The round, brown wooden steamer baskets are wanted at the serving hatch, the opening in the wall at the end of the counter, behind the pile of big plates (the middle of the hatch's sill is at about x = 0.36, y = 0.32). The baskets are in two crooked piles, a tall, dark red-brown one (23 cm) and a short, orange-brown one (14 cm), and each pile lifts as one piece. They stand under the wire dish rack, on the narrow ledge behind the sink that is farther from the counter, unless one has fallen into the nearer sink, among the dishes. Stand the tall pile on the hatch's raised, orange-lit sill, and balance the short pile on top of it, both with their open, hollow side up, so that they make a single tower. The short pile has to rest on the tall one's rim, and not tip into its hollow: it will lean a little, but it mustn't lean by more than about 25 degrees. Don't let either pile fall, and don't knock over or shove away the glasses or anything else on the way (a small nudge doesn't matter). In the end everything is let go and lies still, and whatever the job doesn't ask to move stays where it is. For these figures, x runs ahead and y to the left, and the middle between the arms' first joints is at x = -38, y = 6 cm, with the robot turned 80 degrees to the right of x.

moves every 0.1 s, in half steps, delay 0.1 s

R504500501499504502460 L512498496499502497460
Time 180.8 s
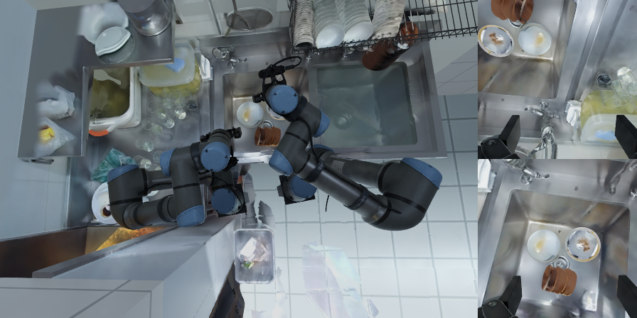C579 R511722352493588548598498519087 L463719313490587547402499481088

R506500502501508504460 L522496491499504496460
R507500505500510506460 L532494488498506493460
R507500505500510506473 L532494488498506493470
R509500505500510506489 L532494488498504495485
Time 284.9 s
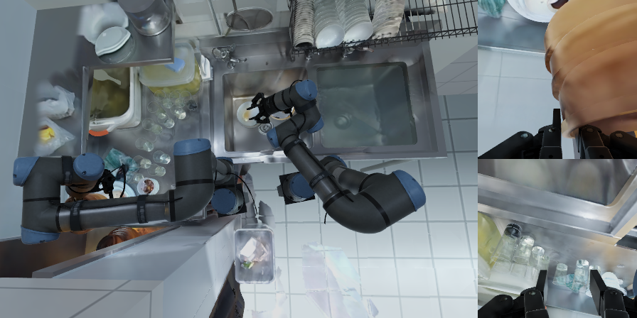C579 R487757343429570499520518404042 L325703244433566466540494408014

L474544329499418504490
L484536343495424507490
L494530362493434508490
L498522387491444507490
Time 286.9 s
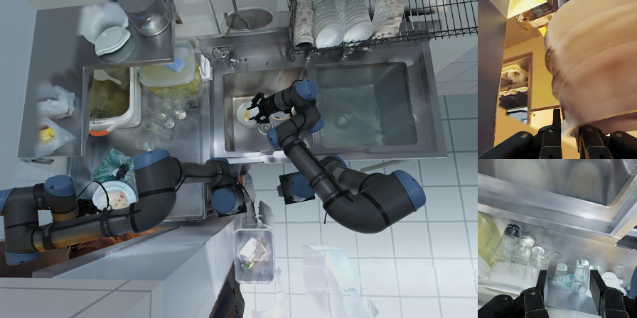C579 R487757343429570499520518404042 L320715200471559425592496461014

L500504500
L502504501
L503502499
L503502499
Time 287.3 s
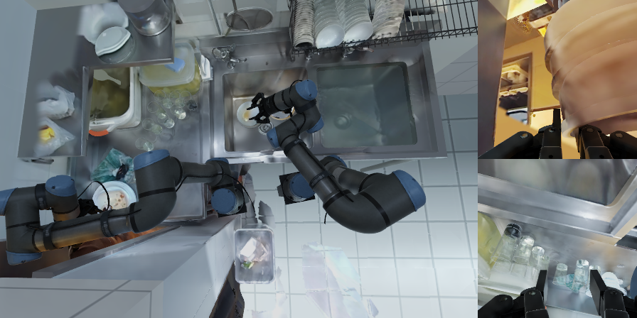C579 R487757343429570499520518404042 L320716200471559425592496461014

L500502500
L500502500
L500502500
L500504500
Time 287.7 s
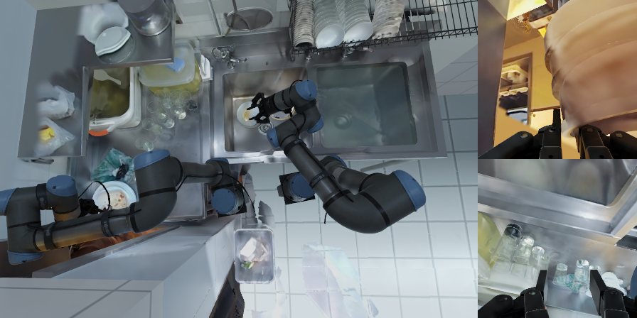C579 R487757343429570499520518404042 L320716200471559425592496461014

L500504500
L500504500
hold
L503502499
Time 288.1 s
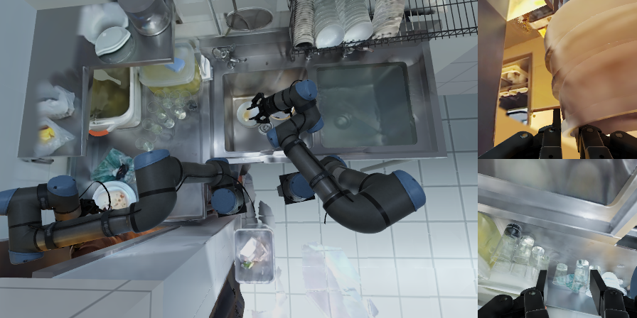C579 R487757343429570499520518404042 L320717200471559425592496461014

L503502499
L502502501
L500504500
hold
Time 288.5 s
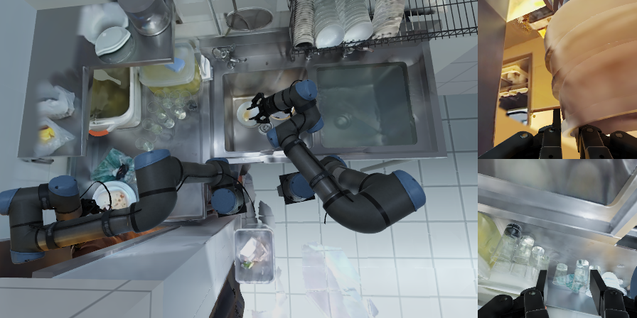C579 R487757343429570499520518404042 L320718200471559425592496461014

L500504500
L500504500
L502506501
L500500500
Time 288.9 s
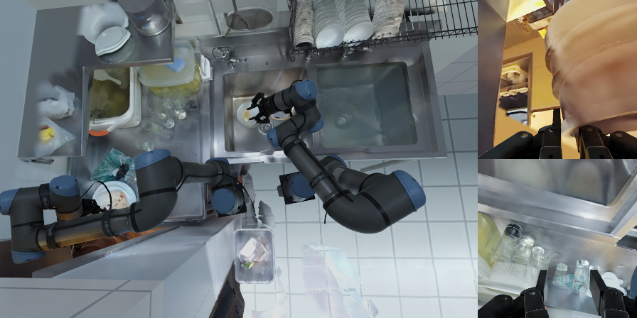C579 R487757343429570499520518404042 L320719199471559425592496461014

hold
hold
hold
hold
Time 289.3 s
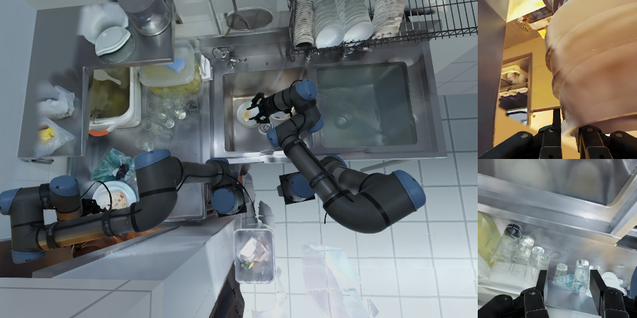C579 R487757343429570499520518404042 L320719200471559425592496461014

hold
L500502500
L500502500500500500529
L500502500500500500529
L500502500500500500529
L500502500500500500521
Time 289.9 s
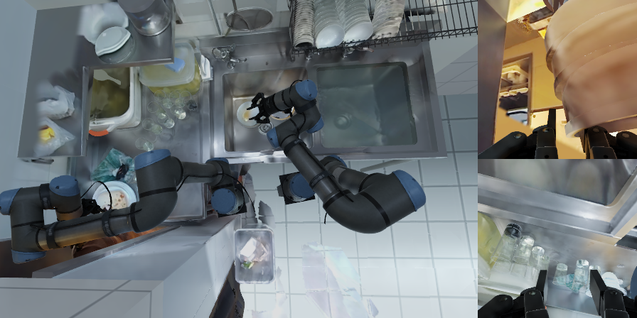C579 R487757343429570499520518404042 L320719200471559425592496461029

L500502500500500500509
hold
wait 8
L503474503
L504448508
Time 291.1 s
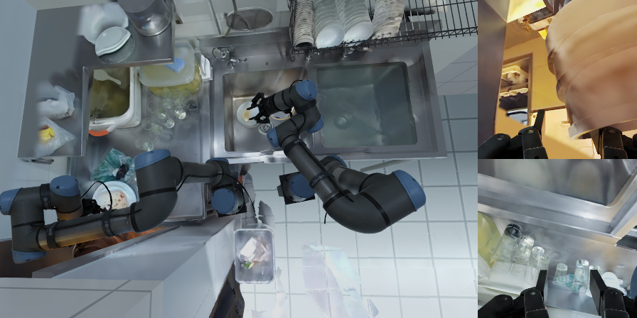C579 R487757343429570499520518404042 L320719200471559425592496461044

L504428512
L503432514
L501458509
L499482504
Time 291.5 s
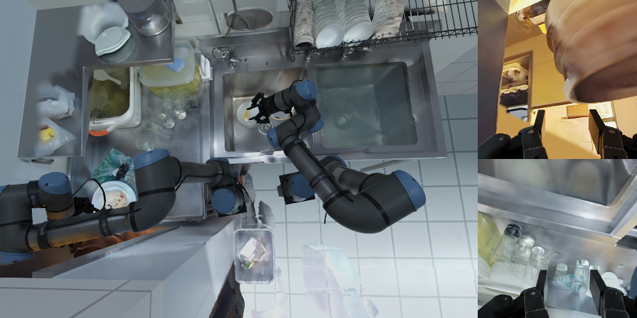C579 R487757343429570499520518404042 L321707201471559425592496461044

hold
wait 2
L505504521503500503500
L523512572512502508500
L551522631523504513500
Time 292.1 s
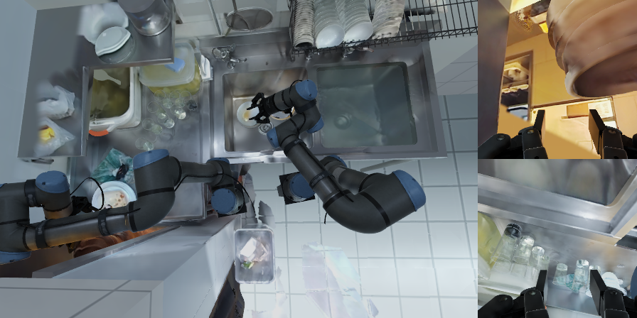C579 R487757343429570499520518404042 L321707204470560426592498461044

L573528664529506515500
L581530654529504513500
L563524608522502510500
L533512550511500504500
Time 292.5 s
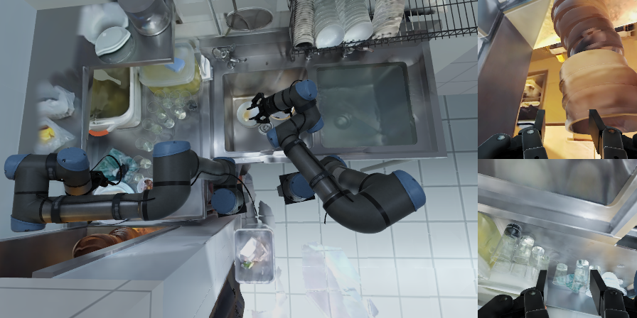C579 R487757343429570499520518404042 L333712230463568437591512460044

L510502514
hold
hold
hold
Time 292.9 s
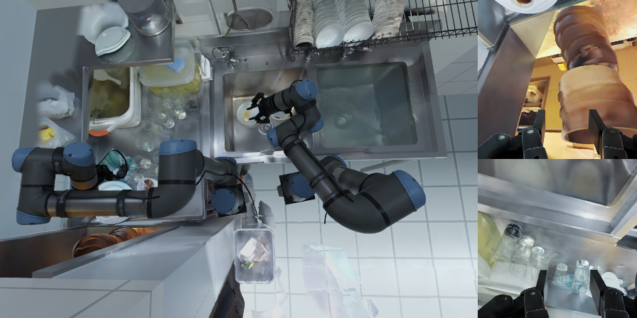C579 R487757343429570499520518404042 L336712234462570439591514460044

hold
hold
hold
hold
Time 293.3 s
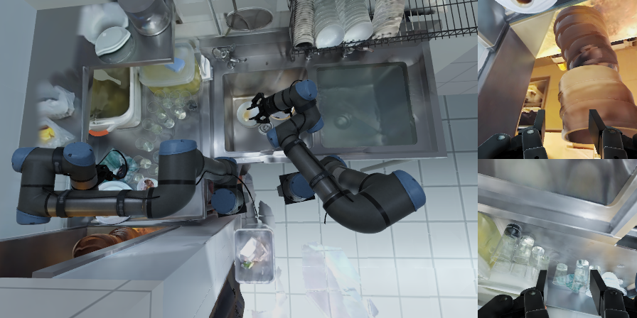C579 R487757343429570499520518404042 L336712234462570439591514460044

hold
hold
hold
hold
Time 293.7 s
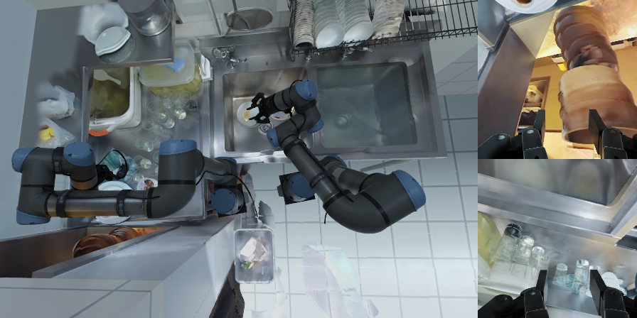C579 R487757343429570499520518404042 L336712234462570439591514460044

hold
hold
hold
hold
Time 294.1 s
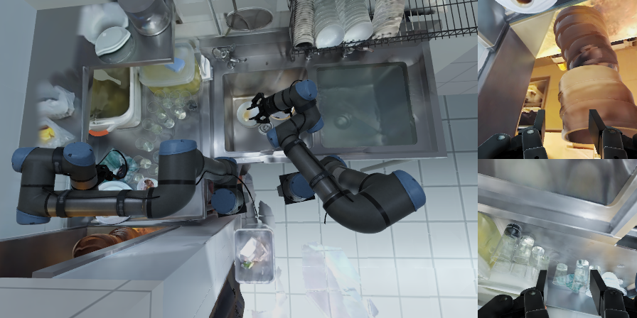C579 R487757343429570499520518404042 L336712234462570439591514460044

done
